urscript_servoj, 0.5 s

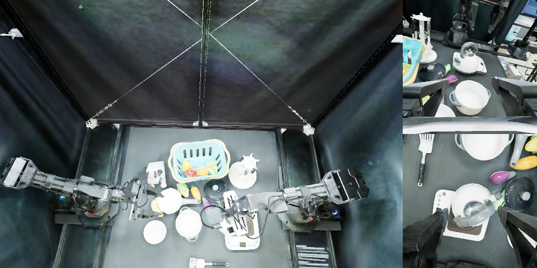R joints 11 -9 11 1 70 -5, -80 -103 232, -8 29 -95, 96 28 0, 65. L joints -8 -43 70 -11 -16 -3, -32 153 209, -10 -97 -23, -97 4 24, 65. Camera -217 14 1241, 44 -1 -90, 2 -100 3
servoj([0.1859, -0.1586, 0.1860, 0.0248, 1.2215, -0.0844]) # right
rq_move(0) # right
servoj([-0.1360, -0.7502, 1.2180, -0.1957, -0.2711, -0.0553]) # left
rq_move(0) # left

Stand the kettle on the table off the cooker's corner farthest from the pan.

servoj([0.1613, -0.2585, 0.3128, 0.0372, 1.2971, -0.1489]) # right
